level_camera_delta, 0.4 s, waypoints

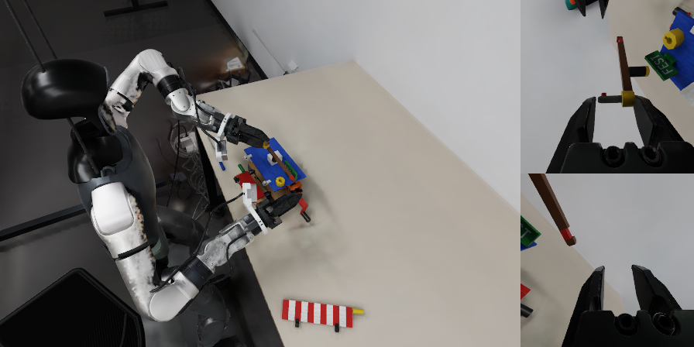R 85 596 424, 83 -23 50, 17 -76 -62, 27. L 12 556 563, 93 20 -32, -4 89 45, 37. Camera 792, 0 77 64, 100 0 0

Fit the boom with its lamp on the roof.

R455505565479476469501 L500500500500500500463
